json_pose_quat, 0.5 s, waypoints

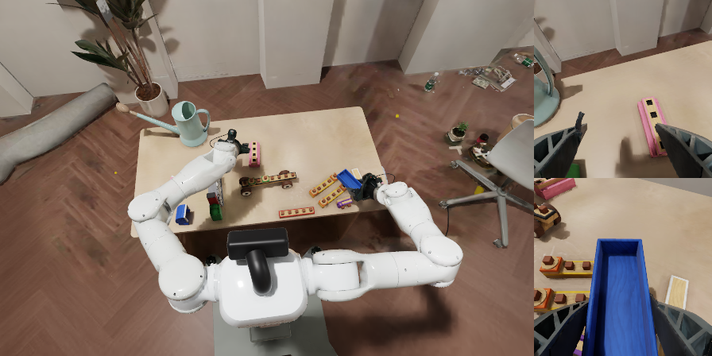R 425 -416 100, 58 40 -71, 56 -83 0, 52. L 621 90 193, 70 -12 -70, -23 -97 -6, 69. Camera -138 -21 1304, 46 -1 -89, -6 -100 -2
{"right": {"position": [0.425, -0.416, 0.100], "rotation": [0.113, -0.885, -0.269, -0.364], "gripper": 0.052}, "left": {"position": [0.621, 0.090, 0.193], "rotation": [0.015, 0.915, -0.117, 0.385], "gripper": 0.069}}

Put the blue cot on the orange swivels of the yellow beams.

{"right": {"position": [0.425, -0.417, 0.101], "gripper": 0.012}, "left": {"position": [0.646, 0.095, 0.171], "rotation": [0.010, 0.924, -0.025, 0.381]}}
